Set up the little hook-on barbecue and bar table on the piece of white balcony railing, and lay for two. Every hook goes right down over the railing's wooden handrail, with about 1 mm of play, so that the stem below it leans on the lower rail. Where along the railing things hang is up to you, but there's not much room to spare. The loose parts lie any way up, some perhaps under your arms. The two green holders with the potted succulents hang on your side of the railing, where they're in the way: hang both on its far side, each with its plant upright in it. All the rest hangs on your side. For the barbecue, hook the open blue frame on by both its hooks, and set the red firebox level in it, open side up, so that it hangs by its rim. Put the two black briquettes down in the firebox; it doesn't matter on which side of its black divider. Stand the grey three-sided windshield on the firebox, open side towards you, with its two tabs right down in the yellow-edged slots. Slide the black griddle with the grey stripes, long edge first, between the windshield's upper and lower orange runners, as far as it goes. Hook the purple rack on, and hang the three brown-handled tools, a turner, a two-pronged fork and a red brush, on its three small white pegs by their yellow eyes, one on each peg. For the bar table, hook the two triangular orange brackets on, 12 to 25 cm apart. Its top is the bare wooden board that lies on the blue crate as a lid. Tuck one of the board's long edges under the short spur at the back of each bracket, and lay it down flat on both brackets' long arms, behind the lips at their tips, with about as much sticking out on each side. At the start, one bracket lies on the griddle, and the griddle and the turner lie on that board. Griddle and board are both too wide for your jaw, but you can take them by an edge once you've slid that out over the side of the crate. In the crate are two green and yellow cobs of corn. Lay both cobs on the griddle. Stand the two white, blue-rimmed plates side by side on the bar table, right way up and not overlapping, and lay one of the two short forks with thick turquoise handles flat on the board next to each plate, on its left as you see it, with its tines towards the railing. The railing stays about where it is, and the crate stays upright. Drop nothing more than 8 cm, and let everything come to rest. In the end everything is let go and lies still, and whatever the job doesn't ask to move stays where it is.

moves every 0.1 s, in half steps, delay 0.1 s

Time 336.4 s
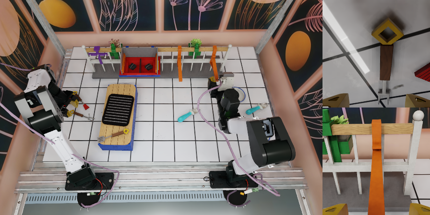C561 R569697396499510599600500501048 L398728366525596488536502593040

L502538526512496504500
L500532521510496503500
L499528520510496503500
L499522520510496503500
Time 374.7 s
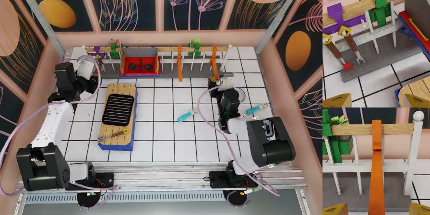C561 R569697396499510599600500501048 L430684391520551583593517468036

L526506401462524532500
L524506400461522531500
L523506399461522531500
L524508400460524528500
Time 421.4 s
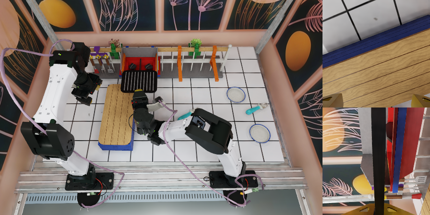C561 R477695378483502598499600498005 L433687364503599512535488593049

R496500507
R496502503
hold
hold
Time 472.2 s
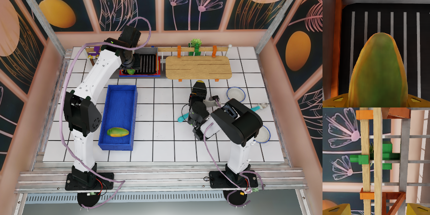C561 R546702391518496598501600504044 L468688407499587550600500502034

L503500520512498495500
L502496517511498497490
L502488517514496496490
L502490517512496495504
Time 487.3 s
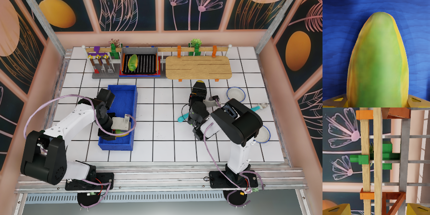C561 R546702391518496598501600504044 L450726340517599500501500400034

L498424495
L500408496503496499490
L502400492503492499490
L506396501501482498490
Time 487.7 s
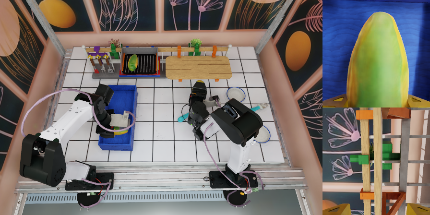C561 R546702391518496598501600504044 L450718340517599499502499400034

L511396508496474498490
L518392521497464496490
L525390529497458496490
L528390537500452496490
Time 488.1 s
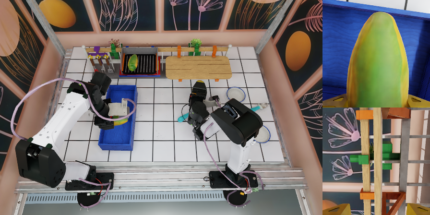C561 R546702391518496598501600504044 L452703344518598504512502401034

L529388543503450495490
L528398549506446492490
L528410554508446493490
L527434560511446492490
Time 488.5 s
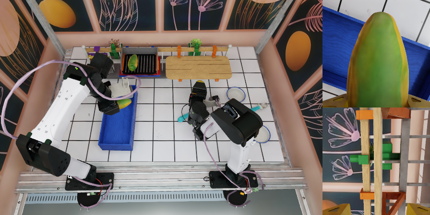C561 R546702391518496598501600504044 L458683354522597514536505407034

L531448569515448490490
L520466552513460493490
L524472561516460491490
L530470575523458487490
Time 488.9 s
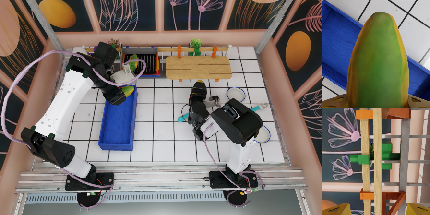C561 R546702391518496598501600504044 L462678360521596520554505416034

L540470590525452486490
L544472596528448486490
L544474596528446486490
L542474595527444483490
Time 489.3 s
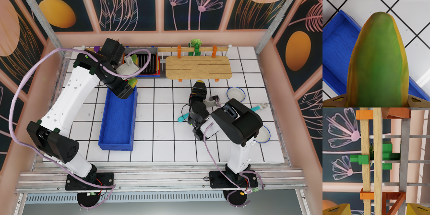C561 R546702391518496598501600504044 L467678368520594527571505430034

L539470596529442484490
L539470596529442484490
L539470596529442484490
L540470594527442483490
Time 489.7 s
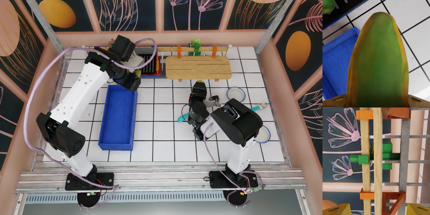C561 R546702391518496598501600504044 L472678377515592536587505450034

L537472592526442485490
L536472590526442485490
L533478583524444488490
L529482577522446489490
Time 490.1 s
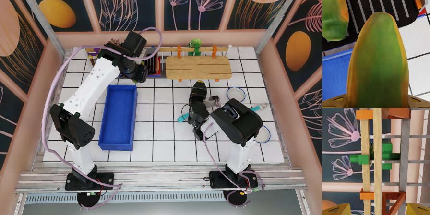C561 R546702391518496598501600504044 L478679386509590543596503474034

L526488575521452491490
L521494570519458494490
L511492551515468497490
L503498545513478500490
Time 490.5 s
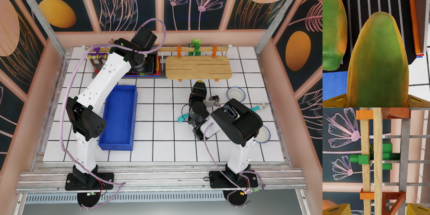C561 R546702391518496598501600504044 L483679395504587549600500492034

L496500541511484501490
L497500544511486501490
L497502544511488501490
L496500537511490501490
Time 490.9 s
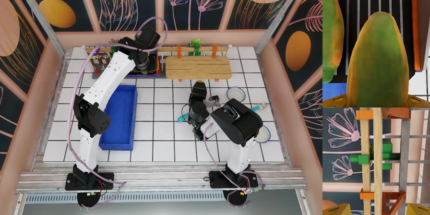C561 R546702391518496598501600504044 L484682399501587549600499499034

L495496534512492502490
L497494535513494500490
L500496538513494500490
L502498542514496499490
L505500546514496499490
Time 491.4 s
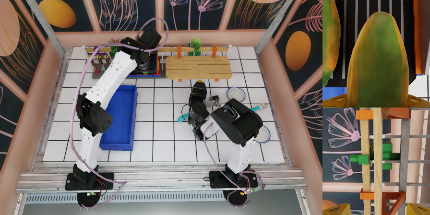C561 R546702391518496598501600504044 L485684400501587548600499500034

L503494545516496500490
L502492542514496499490
L502486539517496498490
L501482537517496498490
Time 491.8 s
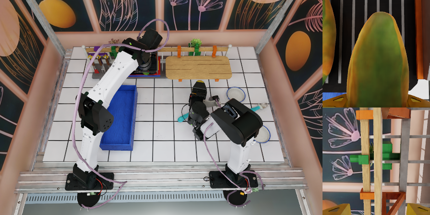C561 R546702391518496598501600504044 L485686401500588548600500500034

L501480537517496498490
L500480534517496498490
L497482530514496499490
L498486524512498499490
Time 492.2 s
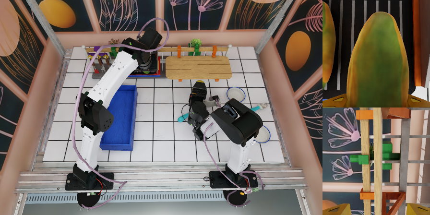C561 R546702391518496598501600504044 L485685403500586551600499501034

L499492515506498501490
L501496507
hold
L500504496
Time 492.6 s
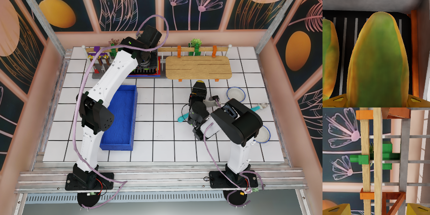C561 R546702391518496598501600504044 L485683406500584555600498503034

L499504493
L501504494
L499504493
L499504493
L501504494
L500504496
L498504495
L498504495
L498502495
L500502496
hold
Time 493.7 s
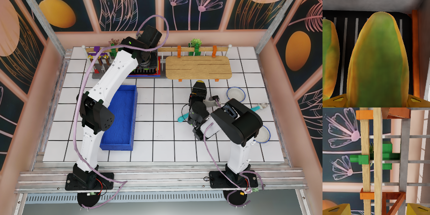C561 R546702391518496598501600504044 L485684406500584554600499503034

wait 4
L501502503
L500506504
L501516507
L502526508501500498490
L502524508
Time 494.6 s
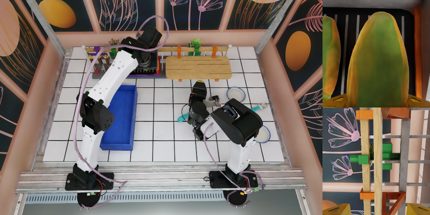C561 R546702391518496598501600504044 L485685406499585553600500503034

L503516511505500496490
L506502514510500494490
L506502514510500494490
L502492513511500492490
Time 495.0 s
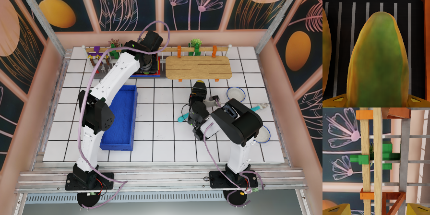C561 R546702391518496598501600504044 L485692406497586551600502503034

L501488512511500492490
L498494508508500493490
L497496505507500495490
L495494504505498496490
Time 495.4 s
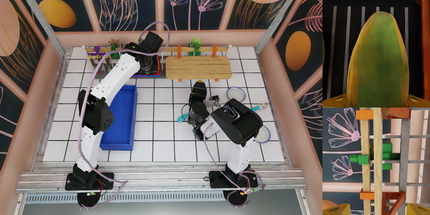C561 R546702391518496598501600504044 L486692408499585553600500502034

L496496503
L495496502
L495494502
L495494502
L495496502
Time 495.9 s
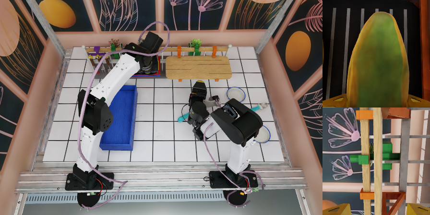C561 R546702391518496598501600504044 L486692408499584554600500502034

L496496500
L496496500
L496496500
L496496498
